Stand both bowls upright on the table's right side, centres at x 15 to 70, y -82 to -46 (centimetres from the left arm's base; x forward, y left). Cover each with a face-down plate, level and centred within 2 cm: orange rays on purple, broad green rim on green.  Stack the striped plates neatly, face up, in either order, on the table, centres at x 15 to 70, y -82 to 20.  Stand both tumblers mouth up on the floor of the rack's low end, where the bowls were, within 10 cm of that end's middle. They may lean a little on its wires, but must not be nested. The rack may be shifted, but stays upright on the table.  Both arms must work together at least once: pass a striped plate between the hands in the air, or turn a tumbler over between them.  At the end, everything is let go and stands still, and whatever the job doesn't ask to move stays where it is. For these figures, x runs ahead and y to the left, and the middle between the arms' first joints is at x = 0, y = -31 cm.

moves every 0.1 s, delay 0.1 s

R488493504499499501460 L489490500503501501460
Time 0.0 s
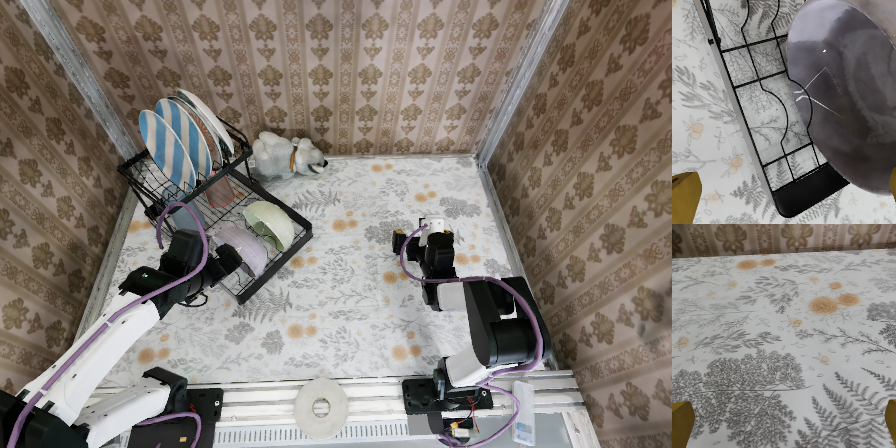C556 R562712386498539592600502502097 L434699348506583555578462549097

R475486508498497502460 L478479500505503503460
R466477512497497502463 L469470500508505504460
R464467513498498502483 L465465496510506507472
R467464510499499502491 L466464493510508509482
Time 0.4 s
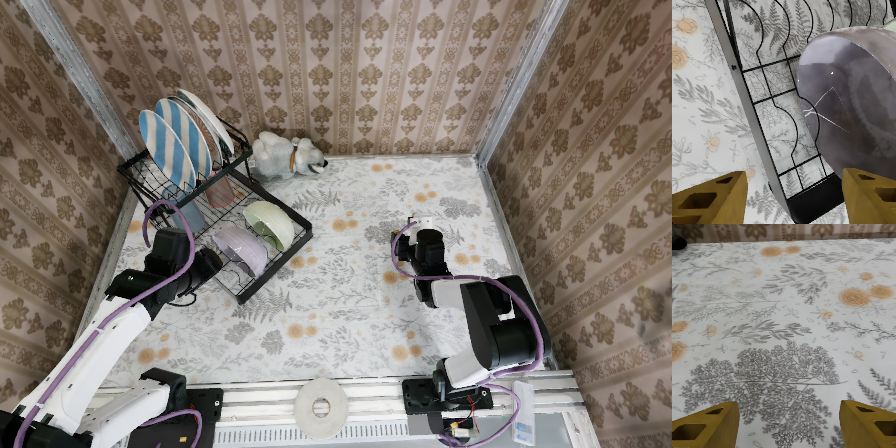C556 R552712386491544589600503509046 L427695348503580559578461548042

R468469505497499502500 L466466491509509511500
R481480502496501501500 L478476493506508508500
R481479499496501501500 L480476490506508510500
R478475496497501500500 L478475487507508512500
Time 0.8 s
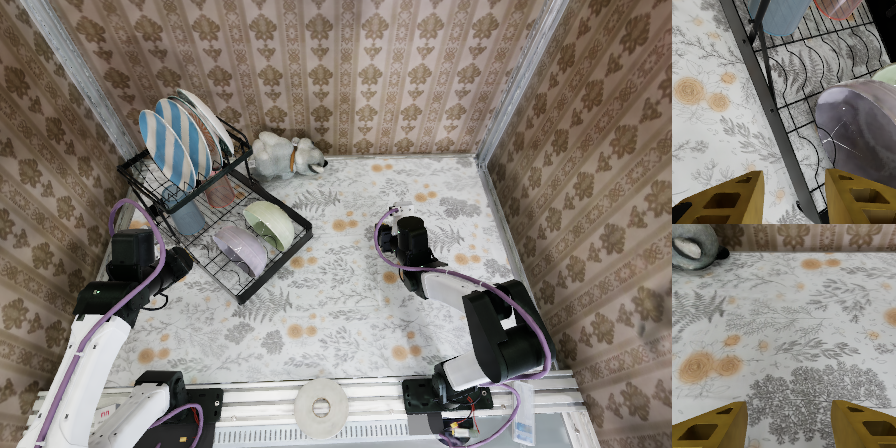C556 R541706387485547587599504515041 L415687347498575566582464544031

R471467496498500500500 L470468484509507514500
R467461493498499501500 L470465482510506516500
R470461490498500500500 L475466480509507517500
R474463486497500500500 L479470479508508517500
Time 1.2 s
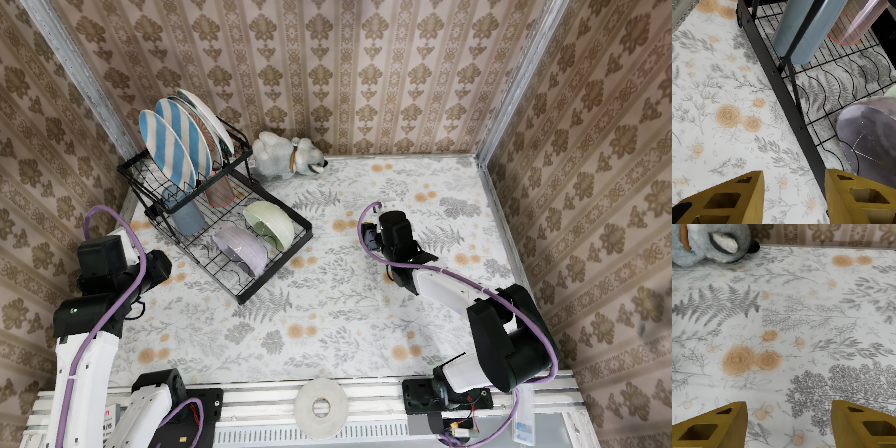C556 R529700384480551584598505520041 L405680342490569572587471540031

R477464482497500499500 L481472478506507518500
R479464479497500498500 L484473478506507518500
R481463477497500498500 L487473478505507519500
R481463476498500498500 L490476480504506517500
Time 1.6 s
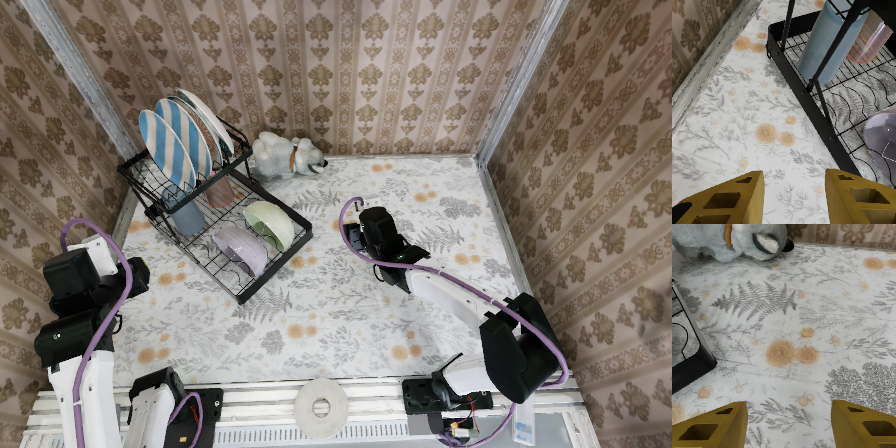C556 R518693378476555580596504526041 L397673336480562576591483538031

R481465475498500497500 L495478483504506516500
R480467475497499496500 L498480485503506515500
R477472476497499495500 L498487491502505510500
R476477478496499494500 L499492496501503506500
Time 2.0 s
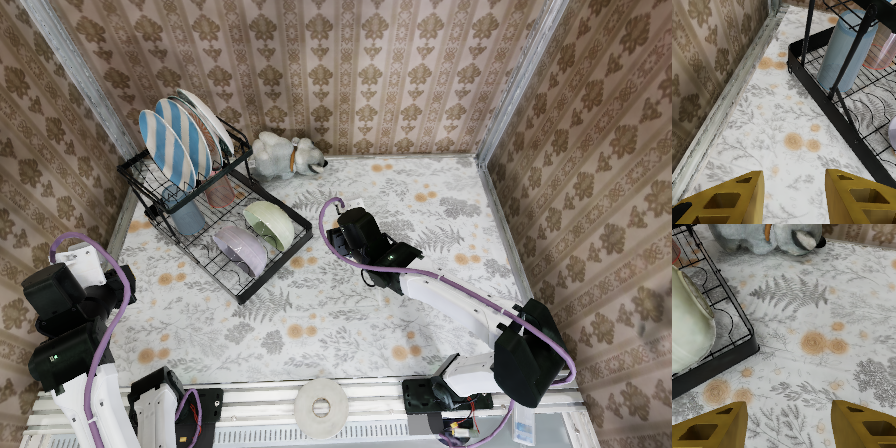C556 R508685369472559576594502533041 L394668330472557578593496537031

R474485480496499493500 L500495500500503504500
R472493483495499492500 L501496501501503503500
R471497485496498492500 L501495501
R470495487497498493500 L501495501
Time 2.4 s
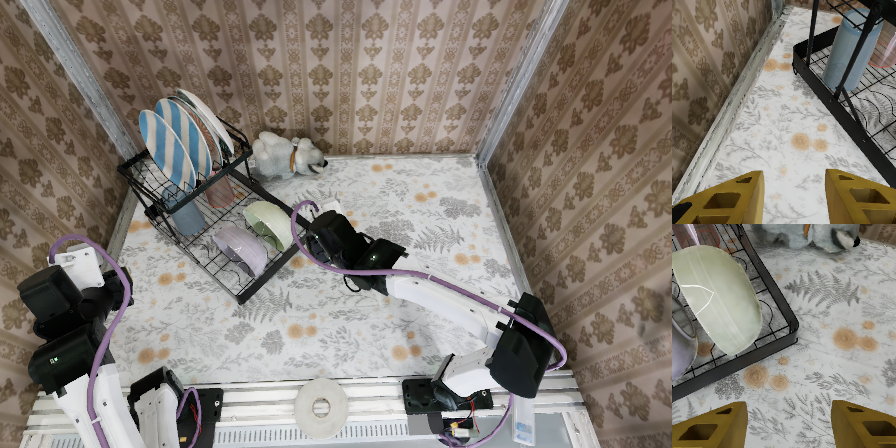C556 R496680361469563571591499541041 L393668330471556578593498536031

R468496491498498493500 L502496501
R466498494499498494500 L502495501
R465502496499498494500 L501495501
R466507496500499494500 L501495501
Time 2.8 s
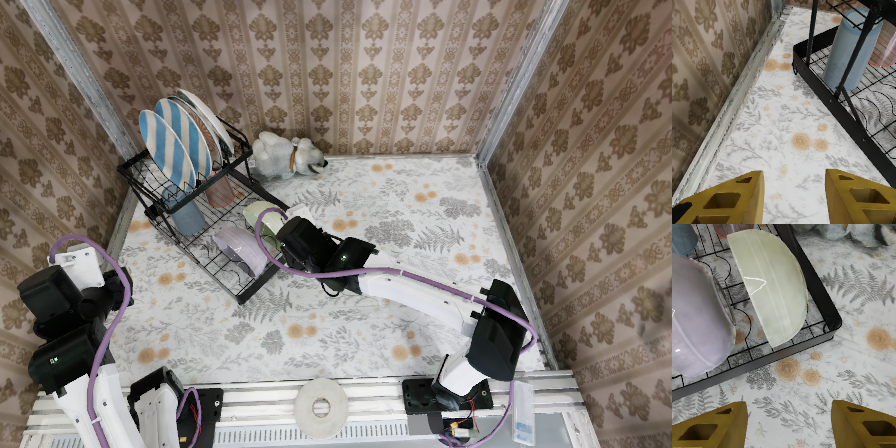C556 R482681356467568566587495548041 L393668330471556578593499536031

R466508496500499495500 L501496501
R466510496501499495500 L501496501
R466511495501499495500 L501495501
R466512494501499495500 L501495501
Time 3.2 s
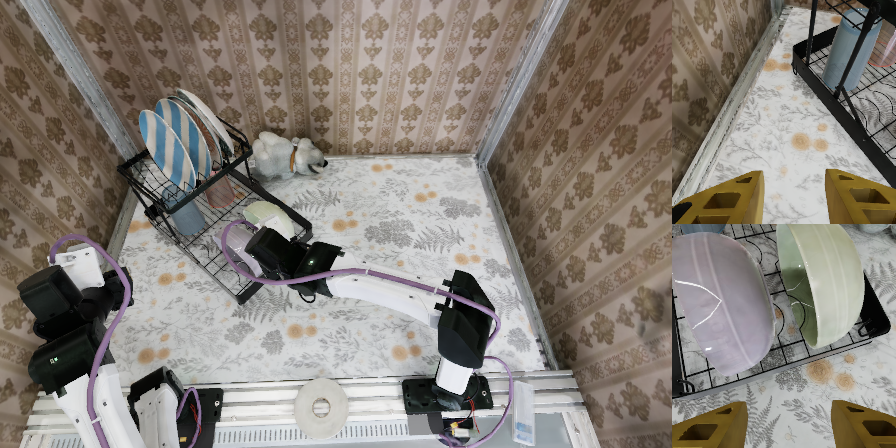C556 R469686352467571562584492554041 L393668330471556578594499535031

R467513493501498495500 L501495501
R468514492502498496500 L501496501
R469515491502499496500 L501496501
R468517490502499495500 L501495501
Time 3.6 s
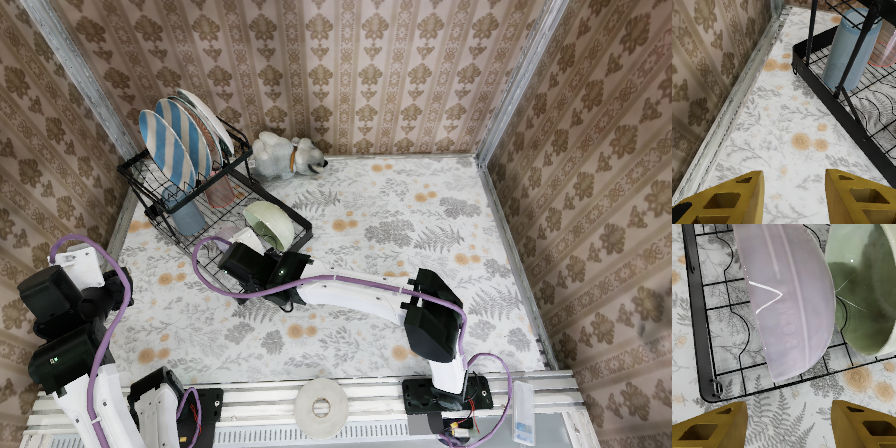C556 R457693348466573559580489560041 L393668330471556578594499535031

R479509496502500497500 L501496501
R481511495502500497500 L501496501
R482512493502500496500 L501496501
R477513492503500496500 L501495501
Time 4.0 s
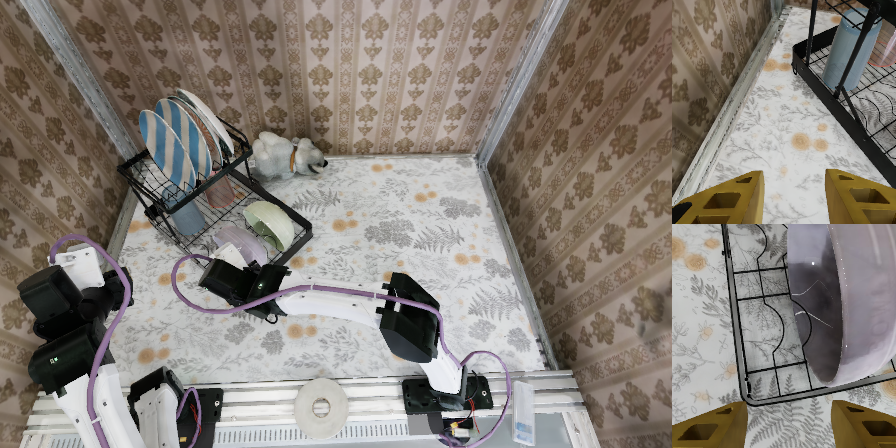C556 R449699343465574557576487563041 L393668330471556578594499535031

R480515492502500496500 L501495501
R486514492502500496500 L501496501
R491509497502501497500 L501496501
R492505499503502497500 L501496501
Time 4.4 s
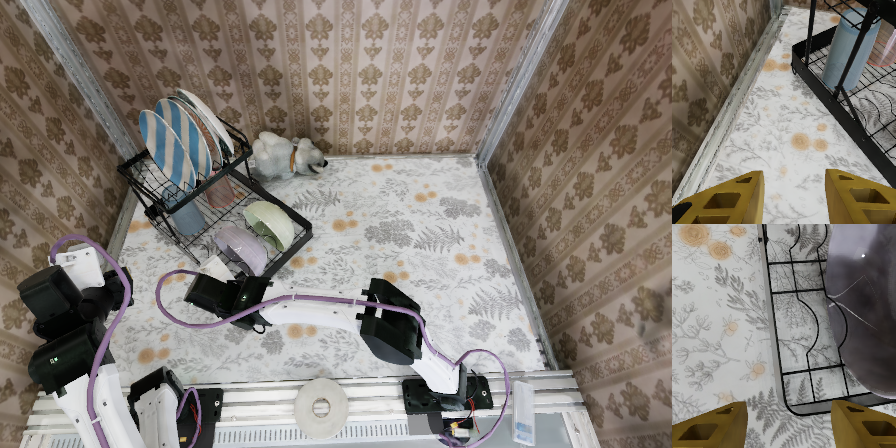C556 R442704338464575555573485567041 L393668330472556578594499535031

R493504500503502498500 L501496501
R494504500503502498500 L501496501
R495505499502502497500 L500496501
R495504500503502498500 L500496500
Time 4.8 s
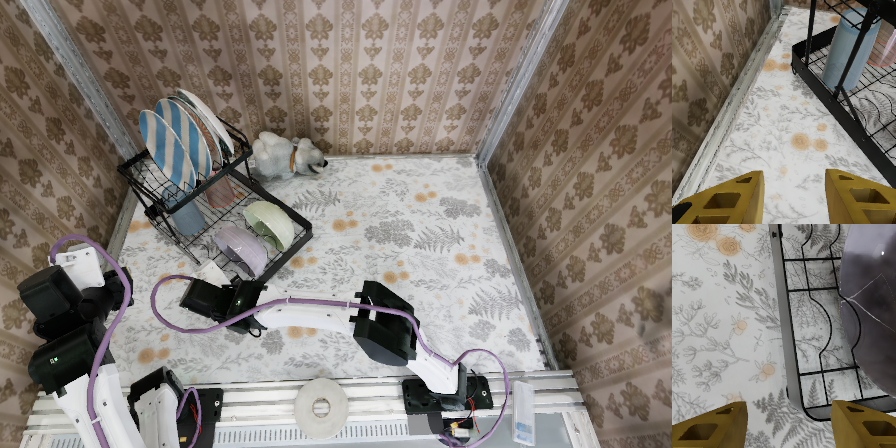C556 R439706337464576555572485568041 L393668330472556578594499535031

R496503502503503498500 L501496501
R499500503502502499500 L500496501
R499496505502502500500 L500496500
R499495505 L500496500
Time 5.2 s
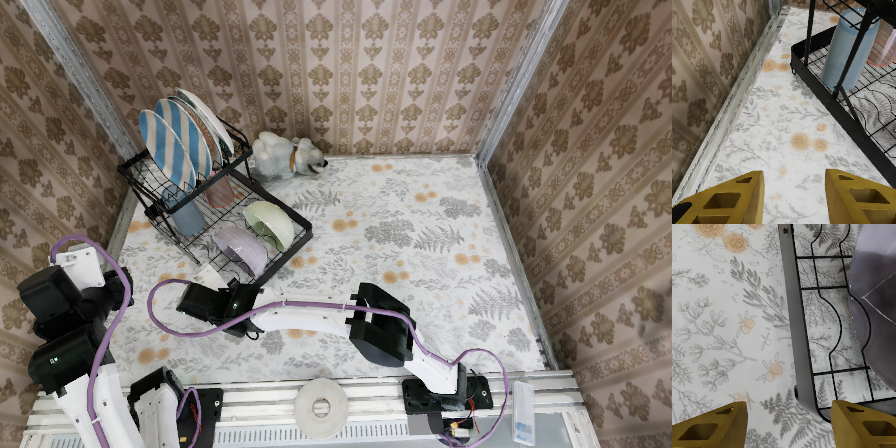C556 R438707336464576555571484568041 L393668330472556578594499534031

R499495505 L500496500
R499495504 L500496500
R499496505 L500496500
R499495504 L500496500
R499495505 L500496501
R499495505 L500496501
R499495505 L500496501
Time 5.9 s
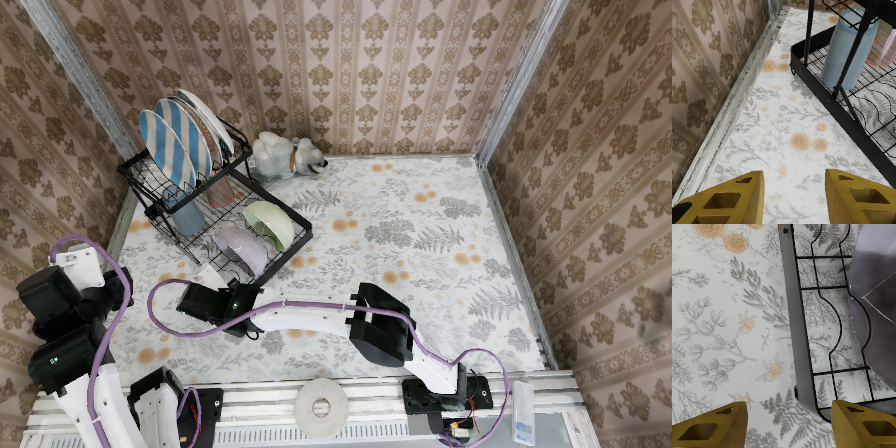C556 R438707336464576555571484568041 L393668330472556578594499534031

R499495504 L500496500
R499495504 L500496500
R500497504 L500496501
R501498504 L500496500
R501498504 L500496500
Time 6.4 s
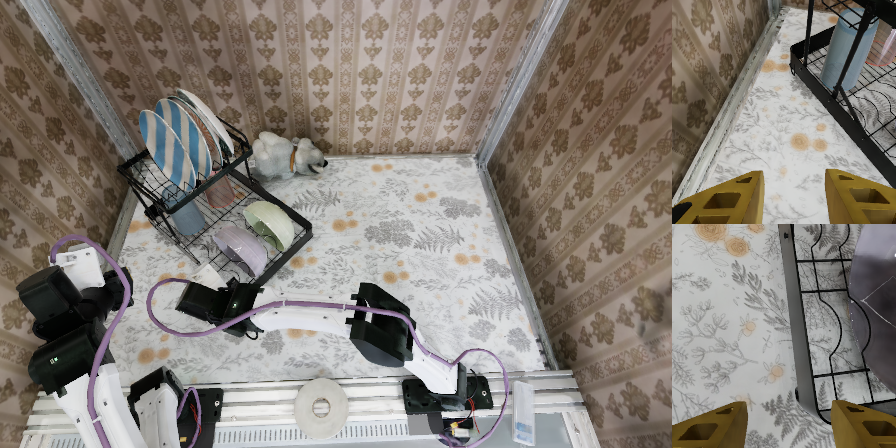C556 R438707336464575555572485568041 L393668330472556578594499534031

R501498504 L500496501
R501498504 L500496501
R501499504 L500496500
R501499503 L500496500
R501500503 L500496500
R501500503 L500496500
R502500503 L500496500
R502500504 L500496500
R497507514501502498500 L500496500
R493513523501501496500 L500496501
R489519531500502496500 L500497501
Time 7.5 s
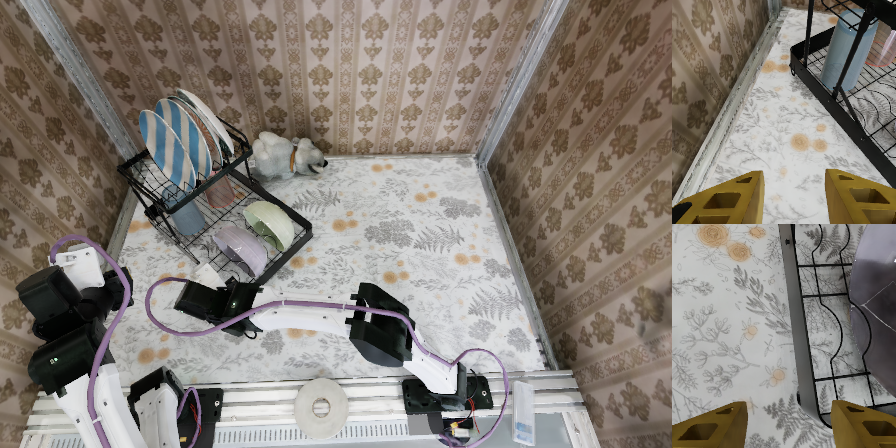C556 R436706337463575555572485568041 L393667330472556578594499534031

R492523535500502495500
R498519527500501495500
R496516519499499497500
R492513513499498499500
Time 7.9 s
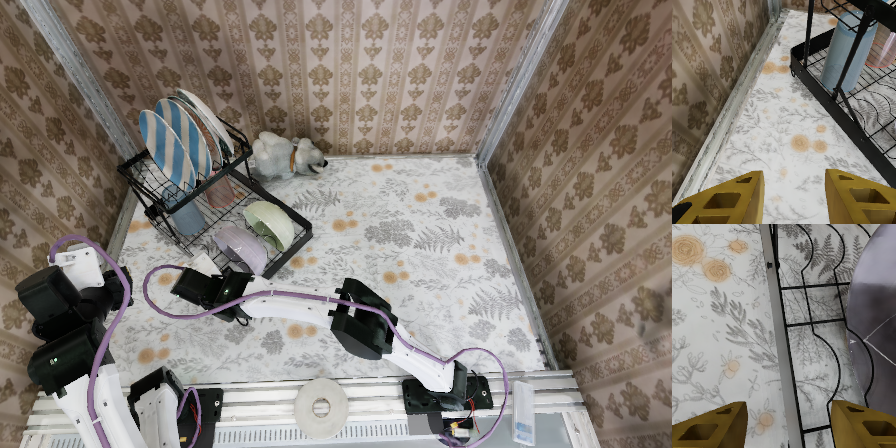C556 R432712346466575557574483565041 L393667330472555578594499534031

R489510510
R492513511500498501500
R494513512
R493512512
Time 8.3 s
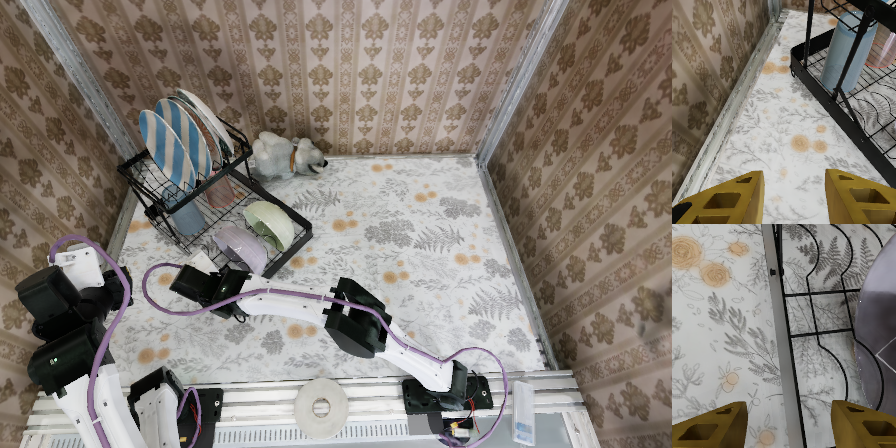C556 R430714348465575557573484566041 L393667330472555579594500534031

R492512512
R491511511
R495505508
R498500505500500502500
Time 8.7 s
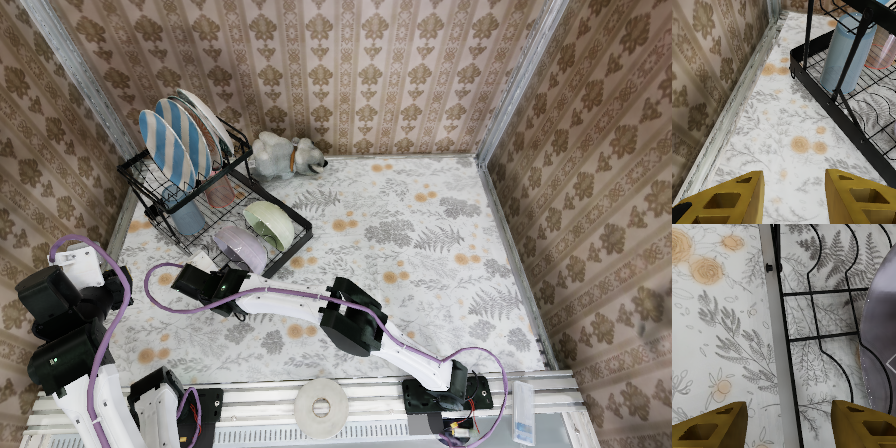C556 R429718350466575556573483566041 L393667330472555579594500534031

R500498504
R500499503
R500499503
R500499503
R500499503
R500499503
R500499503
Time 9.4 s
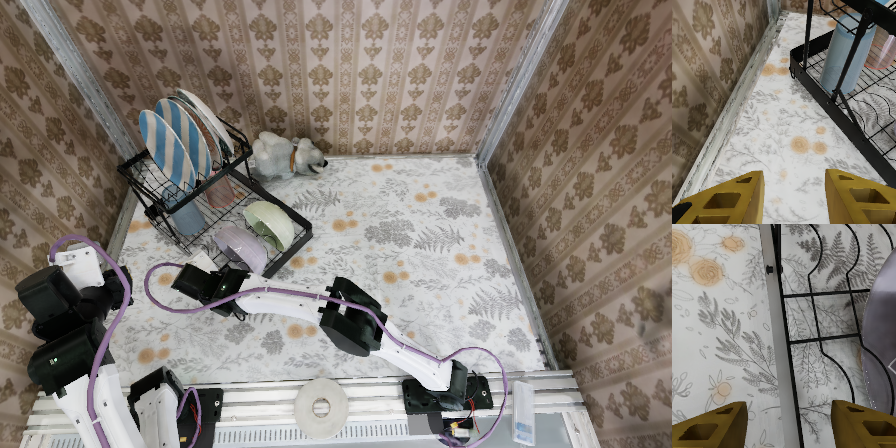C556 R429718350466575557573483566041 L393667330472555579594500534031

R501498503
R500497503
R500496501
R499495501
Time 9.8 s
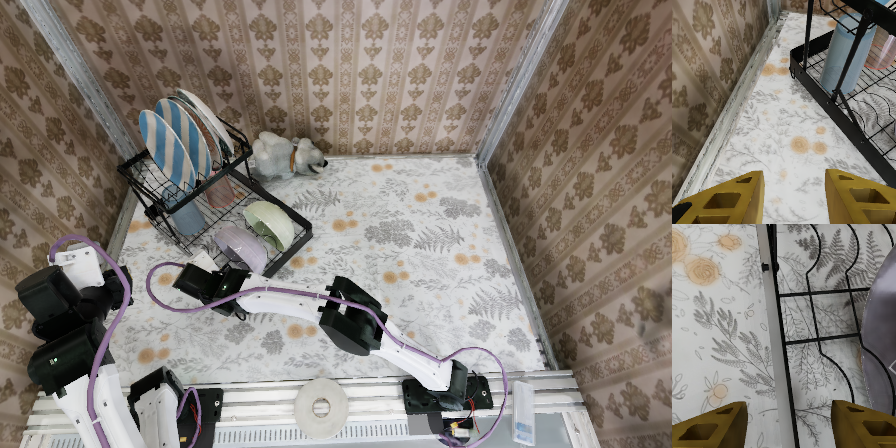C556 R429718351466575556573483566041 L393667330472555579594500534031

R500496501
R500496501
R500496501
R500496501500500500460
R500495501500500500460
R500495500500500500483
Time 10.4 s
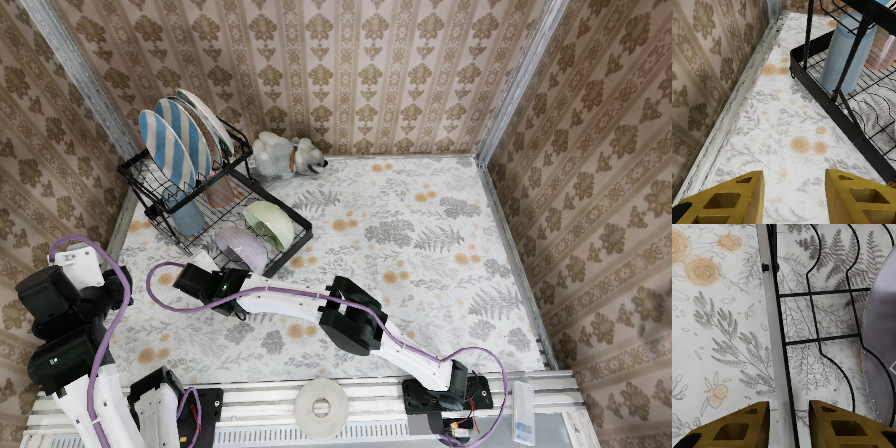C556 R429719350464576555572485568012 L393667330472555579594500534031

R506496504502505499495
R506495504503505499500
R506496504503505499500
R512491502503504498496
R517485499503502498496
R525485496503501497496
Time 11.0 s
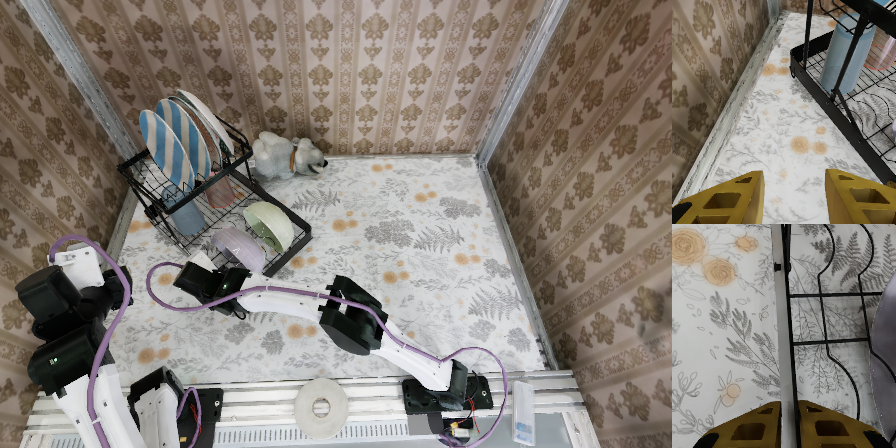C556 R428719350462576553570487570006 L393667330472555579594500534031

R532485494503500494496
R539485492504499492496
R543485492504498491497
R549486490504495490497
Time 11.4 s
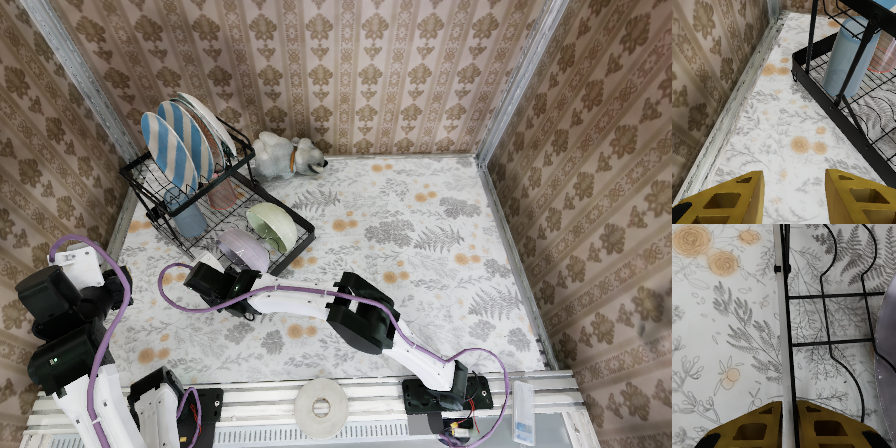C556 R432719348457575550569491572005 L393667330472555579594500534031

R552487490504494491497
R555488489505492491497
R555489489505492491497
R553490490505492492497
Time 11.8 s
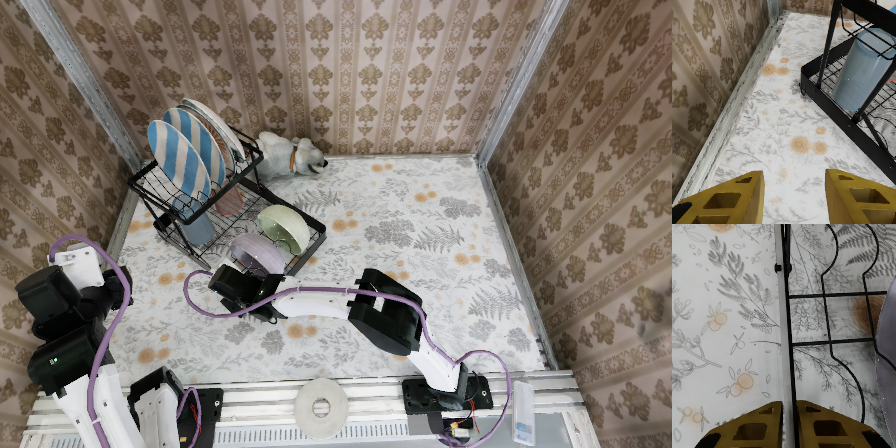C556 R443719344453576546562492578005 L393667330472555579594500534031

R551490491505491492497
R550491491505491493497
R550492491506491493497
R550493490506491493497
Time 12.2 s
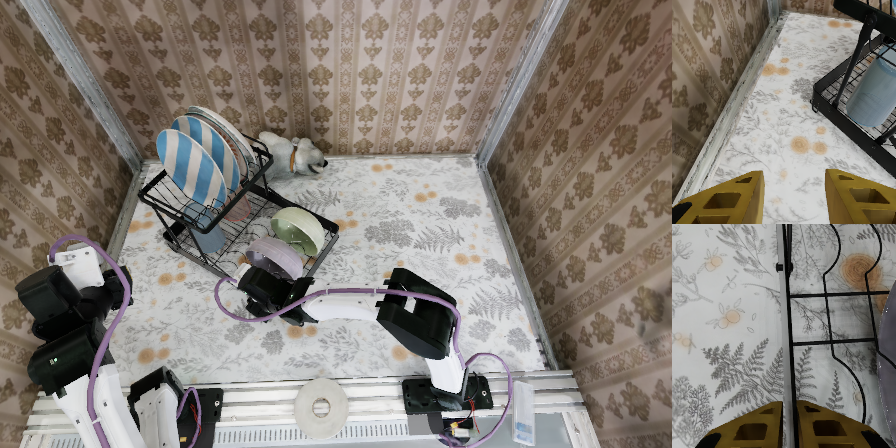C556 R456719340449576540555493583004 L393667330472555579594500534031

R549494490506491493497
R545494491506491493497
R542495493506492493497
R535494495506493493497
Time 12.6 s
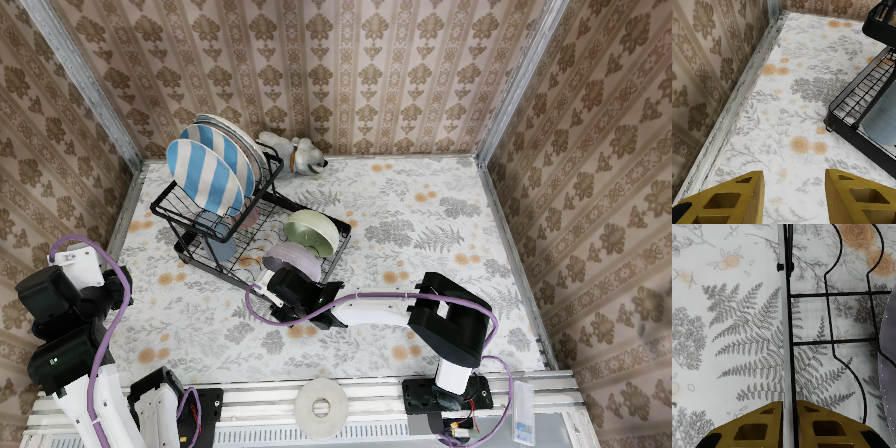C556 R468719336446576535547493588004 L393667330472555579594500534031

R531495496506494493497
R528495497506494494498
R526495498506495494498
R522495499506496494498
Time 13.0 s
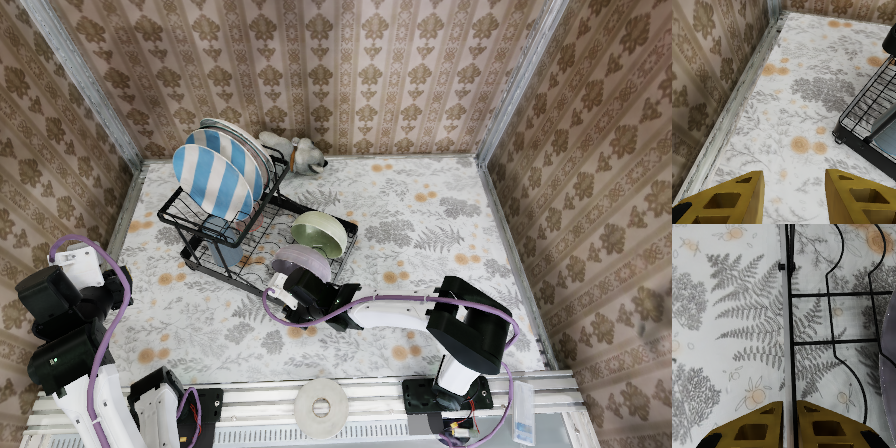C556 R475719334444576532543494590004 L393667330472555579594500534031

R515494503507498494498
R509493506508499495498
R506492508508500496498
R504491510509500496498
R502490512509501497498
R502490512509501497498
R502490512509501497498
R502490512509501497498
R502490512509501497498
R502490512509501497498
R502490512509501497498
R502491512509501497498
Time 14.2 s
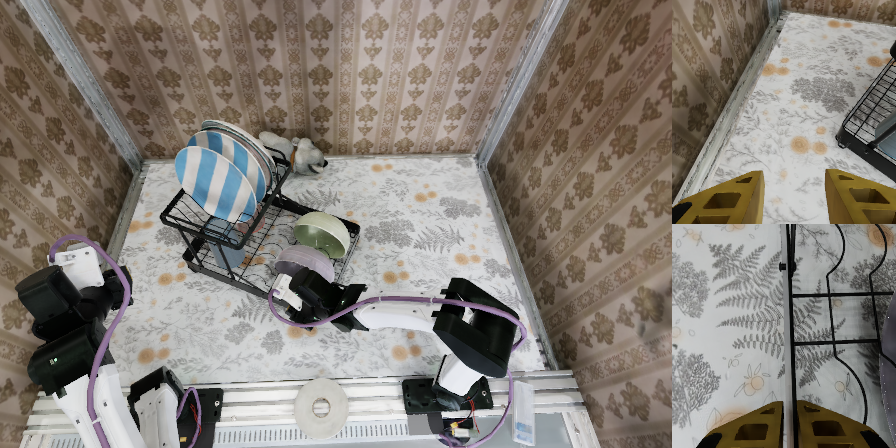C556 R477719334443576531541494591004 L393667330472555579594500534031

R502491512508501497498
R501491511508501498498
R502491511508502498498
R501491511507502498498
